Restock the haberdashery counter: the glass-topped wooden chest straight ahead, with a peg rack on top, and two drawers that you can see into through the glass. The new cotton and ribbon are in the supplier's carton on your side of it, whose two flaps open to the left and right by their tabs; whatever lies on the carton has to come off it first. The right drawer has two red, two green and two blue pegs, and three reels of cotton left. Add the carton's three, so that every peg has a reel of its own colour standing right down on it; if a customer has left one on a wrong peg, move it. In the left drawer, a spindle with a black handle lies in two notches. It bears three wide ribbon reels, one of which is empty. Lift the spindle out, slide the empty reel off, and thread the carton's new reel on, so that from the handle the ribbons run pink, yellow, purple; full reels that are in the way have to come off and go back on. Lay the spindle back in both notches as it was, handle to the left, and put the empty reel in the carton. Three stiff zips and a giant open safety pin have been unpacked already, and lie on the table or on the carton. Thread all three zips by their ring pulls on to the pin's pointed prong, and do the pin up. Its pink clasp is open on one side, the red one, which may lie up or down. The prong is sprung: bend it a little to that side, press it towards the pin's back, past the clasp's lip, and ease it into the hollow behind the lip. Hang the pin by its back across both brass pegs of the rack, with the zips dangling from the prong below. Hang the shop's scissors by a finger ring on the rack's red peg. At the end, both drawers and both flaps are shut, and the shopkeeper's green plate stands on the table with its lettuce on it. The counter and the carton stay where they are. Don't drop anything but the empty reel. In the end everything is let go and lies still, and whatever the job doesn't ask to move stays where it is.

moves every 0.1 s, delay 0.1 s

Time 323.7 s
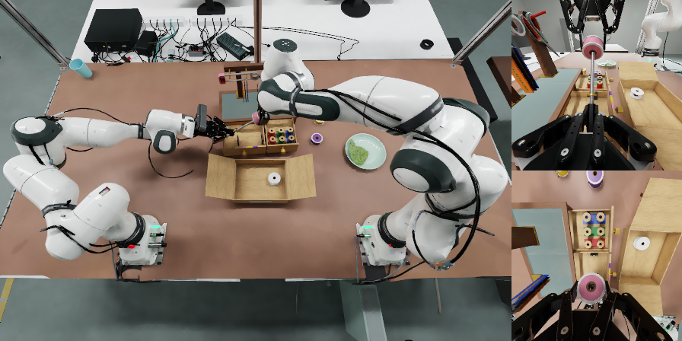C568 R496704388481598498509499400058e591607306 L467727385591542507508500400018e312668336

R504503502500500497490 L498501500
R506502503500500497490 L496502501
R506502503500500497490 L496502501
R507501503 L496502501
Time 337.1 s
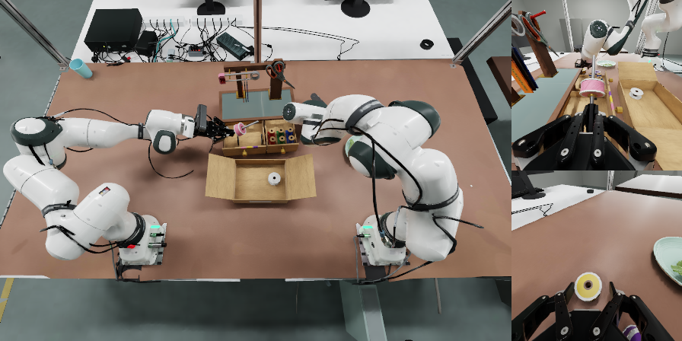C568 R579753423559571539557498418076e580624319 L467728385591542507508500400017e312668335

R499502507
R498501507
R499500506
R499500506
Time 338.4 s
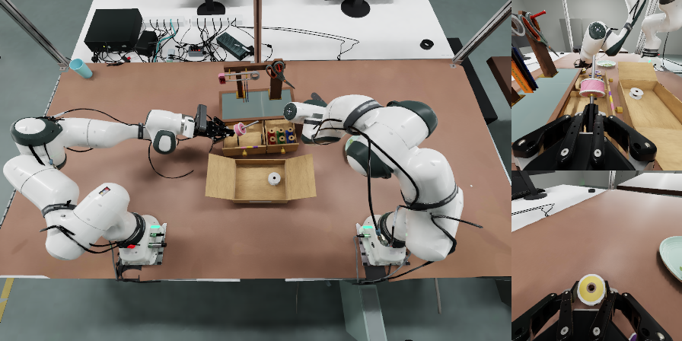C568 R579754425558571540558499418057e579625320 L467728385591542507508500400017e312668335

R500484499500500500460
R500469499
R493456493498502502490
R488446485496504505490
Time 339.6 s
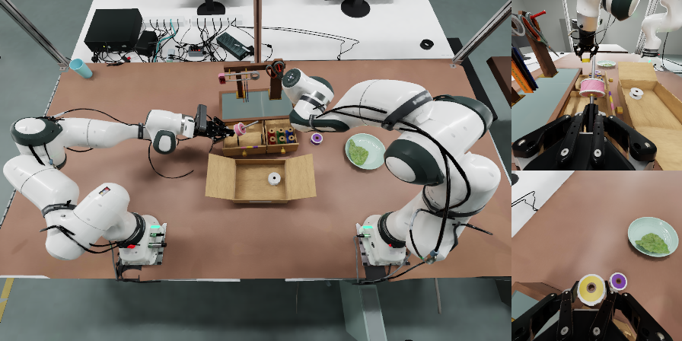C568 R559726409540590519540502408057e594608310 L467728385591542507508500400017e312668335

R463455444488510526490
R460456446489510526490
R460460454491509524490
R461464461492508522490
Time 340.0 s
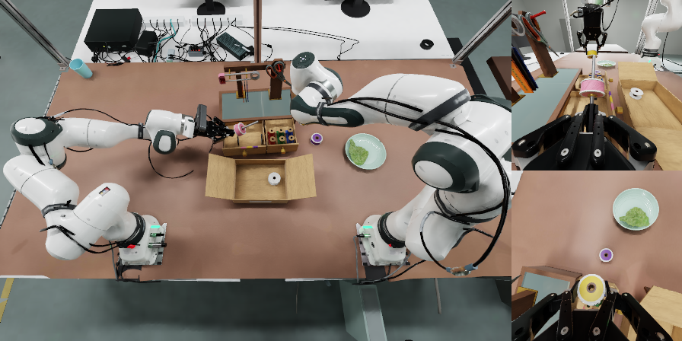C568 R545713395516599506526502404057e603601304 L467728385591542507508500400017e312668335

R465470467493507519490
R462474474494508519490
R459476479495508519490
R459477484496508518490
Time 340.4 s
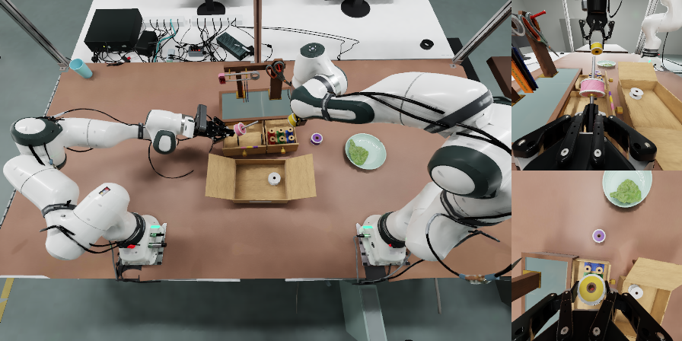C568 R535707389501600501520501402057e606599301 L467728385591542507508500400017e312668335

R456477489496507516490
R453477494497506515490
R451477498497506514490
R452484502498504511490
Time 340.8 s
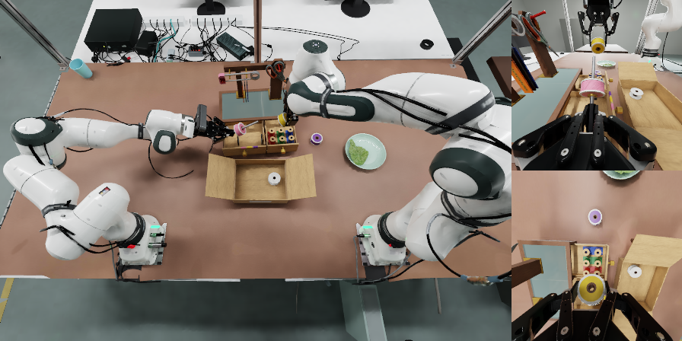C568 R523703387487599499513500401057e606599301 L467728385591542507508500400017e312668335

R456491504498503508490
R460496505498502506490
R466497505498502504490
R471499503498501504490
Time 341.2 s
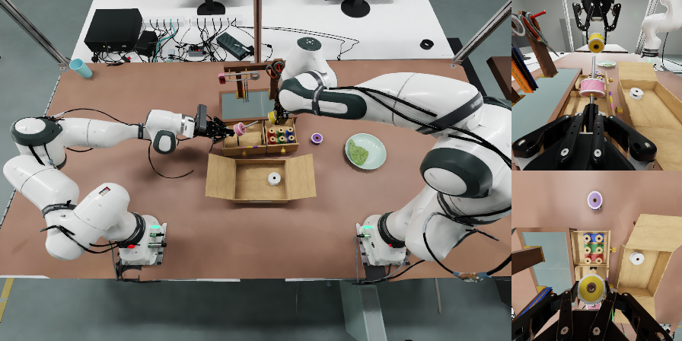C568 R513701388482598499510501401057e602601302 L467728385591542507508500400017e312668335

R475499500498501504490
R479498498498500504490
R481497497498500504490
R482496496498501504490
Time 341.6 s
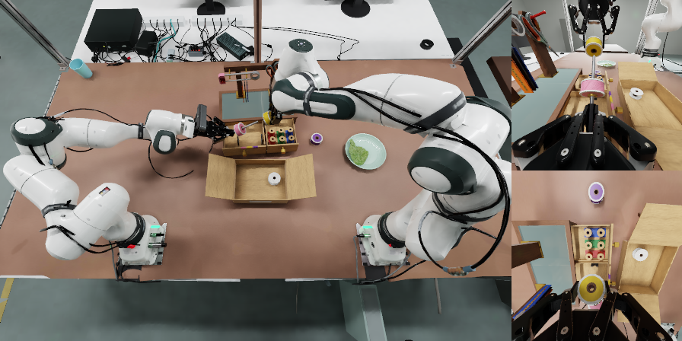C568 R508704389482598499510500400057e598603304 L467728385591542507508500400017e312668335

R484495496498501504490
R484495496499501504490
R483496496499500504490
R485495496499500504490
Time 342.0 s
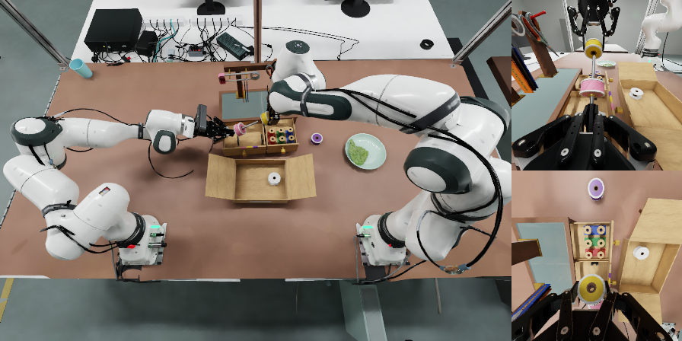C568 R506705389482598499510500400057e597604305 L467728385591542507508500400017e312668335

R487494496498500503490
R489493497498501503490
R490492497498501503490
R490492496498501503490
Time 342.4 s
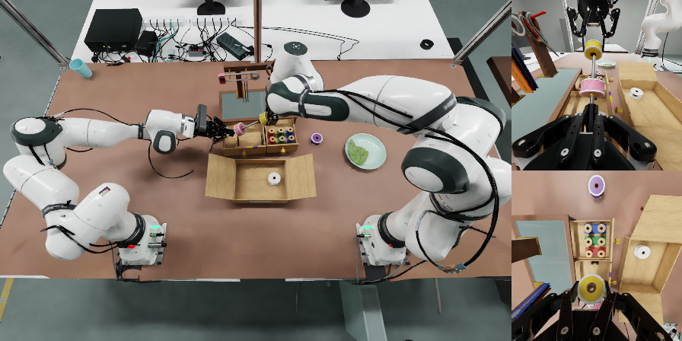C568 R505705389482598499510501400057e596604305 L467728385591542507508500400017e312668335

R491492495498500503490
R493493495498500503490
R496495496
R500497498
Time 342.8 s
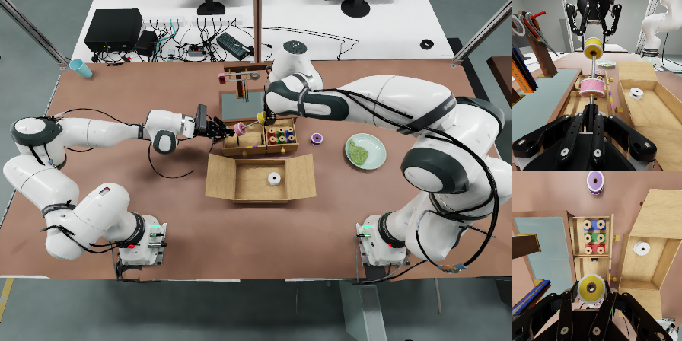C568 R503704388479598498509500400057e596605305 L467728385591542507508500400017e312668335

R502498499
R502499500
R502499500
hold
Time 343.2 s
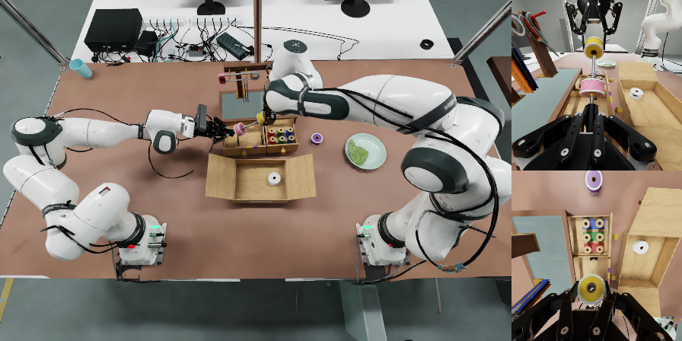C568 R502704388479598497508499400057e596605305 L467728385591542507508500400017e312668335

hold
hold
hold
hold
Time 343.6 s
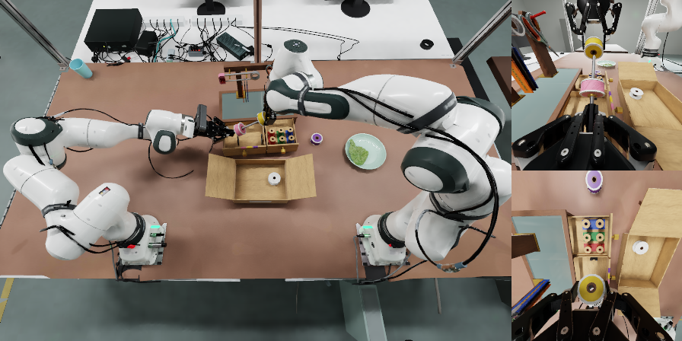C568 R503704388479598497509499400057e596605305 L467728385591542507508500400017e312668335

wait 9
R499502499
R497503499
R495505498
R493506499500501501490
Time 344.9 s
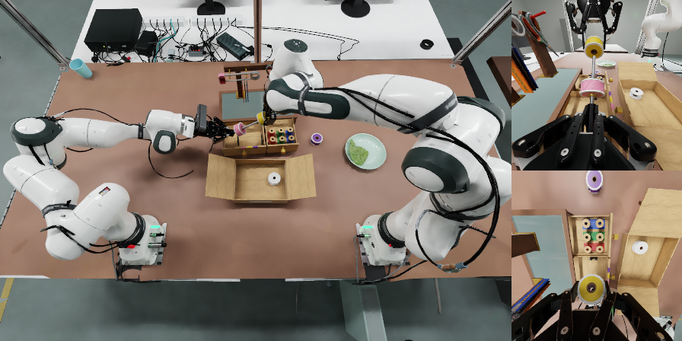C568 R502703388479598497510499400057e596604305 L467728385591542507508500400017e312668335

R493506500
R494507501
R494508502
R494509503
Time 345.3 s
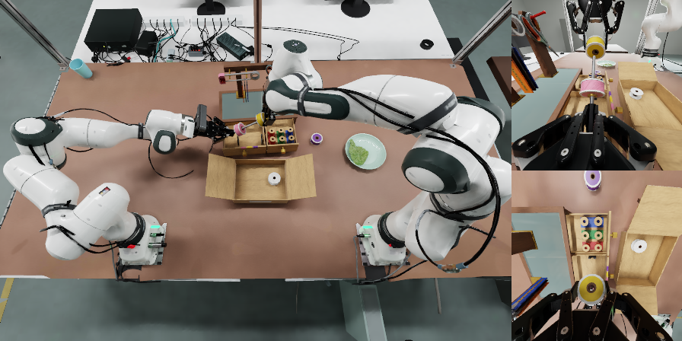C568 R501703387478597496510498400057e596604305 L467728385591542507508500400017e312668335

R493509504
R493510504
R493510505
R493509505
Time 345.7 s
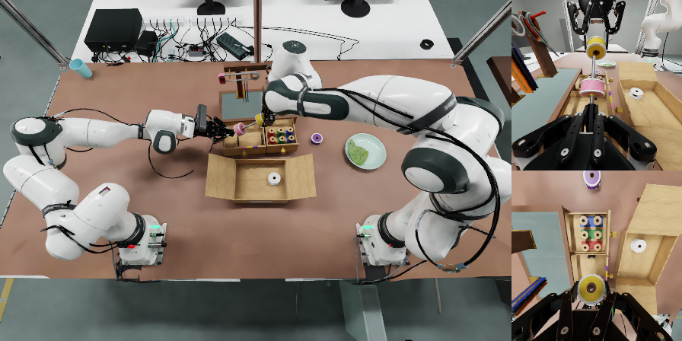C568 R501704386478597496510498401057e596605305 L467728385591542507508500400017e312668335

R493509506
R492508506
R492508506
R493507506
R493507507
R493507507
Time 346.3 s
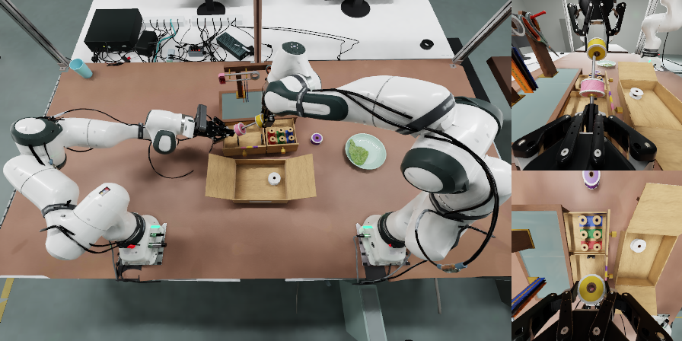C568 R500704386478597496510498401057e596605305 L467728385591542507508500400017e312668335

R494507506
R495505504
R495502503
R496500502 L502497500
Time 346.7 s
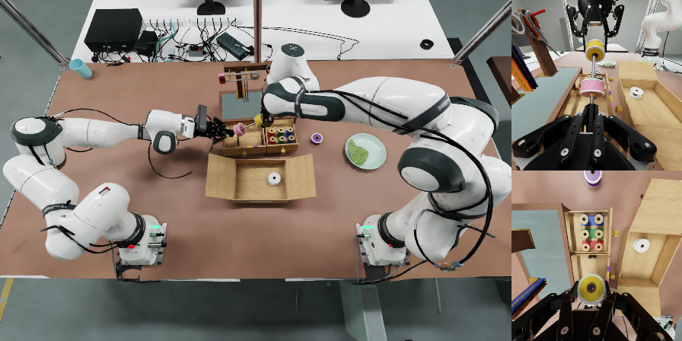C568 R500706387478597497509499400057e595605306 L466728385590542507508500400017e312668335

R496499502 L502496500
R497498501 L503496499
R497499500 L503496499
R498499500 L503496498
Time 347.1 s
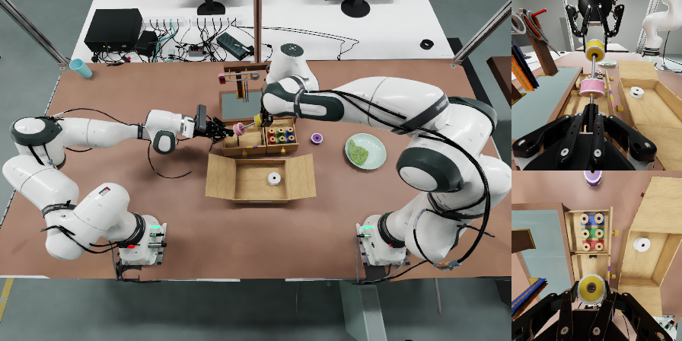C568 R499706387478597497509499400057e594606306 L466728386590542507508500400017e312667335

R498499500 L503497498
R500499501 L503497498
R503499501501499501490 L503497498
R505499502 L503497498
R506498502 L503497498
R506500501 L503497498
R505501499 L502500499
R504502499 L500503499
